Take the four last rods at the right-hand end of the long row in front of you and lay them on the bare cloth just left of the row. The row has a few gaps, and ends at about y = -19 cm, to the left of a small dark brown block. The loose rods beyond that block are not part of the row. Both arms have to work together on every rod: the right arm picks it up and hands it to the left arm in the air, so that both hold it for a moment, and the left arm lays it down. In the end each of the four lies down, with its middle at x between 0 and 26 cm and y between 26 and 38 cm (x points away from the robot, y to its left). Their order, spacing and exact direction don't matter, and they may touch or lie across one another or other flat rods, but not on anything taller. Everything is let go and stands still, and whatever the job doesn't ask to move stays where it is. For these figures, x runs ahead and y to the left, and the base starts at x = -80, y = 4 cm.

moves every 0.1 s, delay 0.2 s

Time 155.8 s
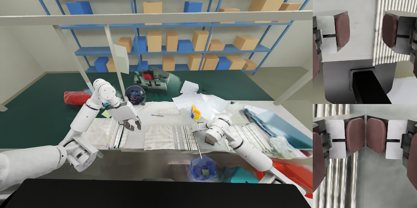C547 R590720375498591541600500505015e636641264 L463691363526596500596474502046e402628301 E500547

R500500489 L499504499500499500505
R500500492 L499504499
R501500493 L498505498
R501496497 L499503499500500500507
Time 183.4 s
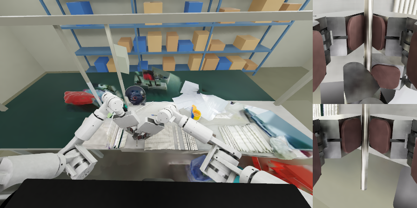C547 R463708350443582499582557503016e582625292 L465711362526597501597474504018e401634293 E500547

L499496500
hold
hold
hold
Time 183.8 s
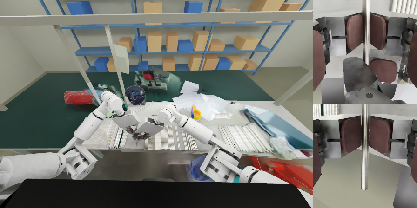C547 R463708350443582499582557503016e582625292 L465709362526597501597474504019e401634294 E500547

hold
L500498500
L500497501
L500498501
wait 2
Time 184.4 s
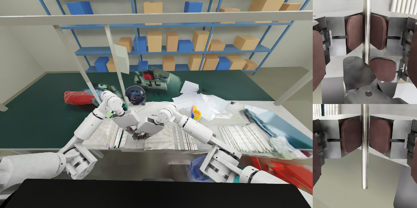C547 R462708350443582499582557503016e582625292 L465709362526597501597474504018e401634294 E500547

hold
R500499500500500500521
R500499500500500500521
R500499500500500500517
R500499500500500500509e512494511
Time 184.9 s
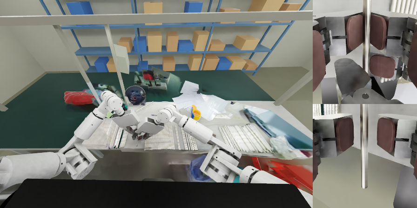C547 R463708350443582499582557503034e583625292 L465709362526597501597474504018e401634294 E500547

R510486500e524493516
R523474503
R531470501502501494516
R538471500504502487518
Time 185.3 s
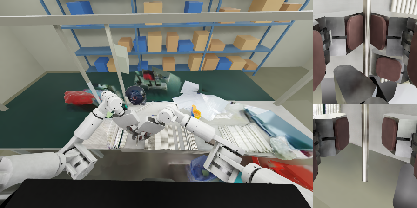C547 R465704349443582499582557503046e587623295 L465709362526597501597474504018e401634294 E500547

R538470499506501485505e509476523
R538471498506501485500e506472525
R541473499506501484500
R539472498505502484500
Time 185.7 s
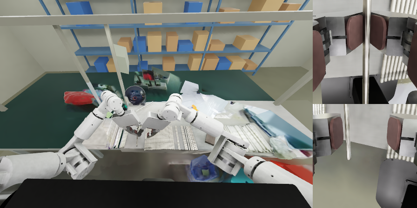C547 R481691349459591505591541503062e591618301 L465709362526597501597474504018e401634294 E500547

R521484498503501491500
R503496497
R499502496
R500502497
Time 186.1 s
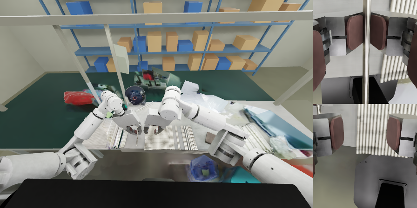C547 R493682350475596512597525502062e590610307 L465709362526597501597474504018e401634294 E500547

R500502497
R500502496
R500501497
hold
